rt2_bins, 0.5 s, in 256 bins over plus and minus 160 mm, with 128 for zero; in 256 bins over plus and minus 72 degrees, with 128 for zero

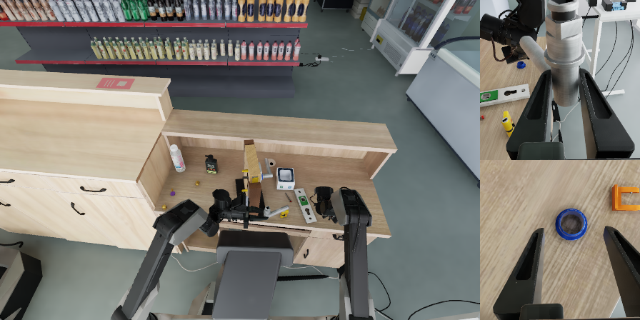R 443 -452 50, 29 -65 -70, -91 -42 1, 46. L 319 -81 260, -6 -100 0, -100 6 -3, 20. Camera -59 5 1013, 65 1 -76, 1 -100 0

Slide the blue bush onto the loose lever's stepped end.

0 128 128 128 128 128 128 143 128 128 128 128 128 128 255
